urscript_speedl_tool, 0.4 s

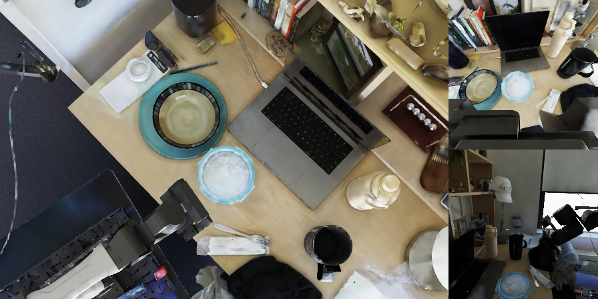R -78 1219 59, 60 67 43, 58 1 -82, 73. Camera 1454, 0 99 16, 100 0 0

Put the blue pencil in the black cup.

speedl(in_tool([0.030, -0.099, 0.064, 0.16, 0.06, -0.15]), a=5)
rq_move(38)
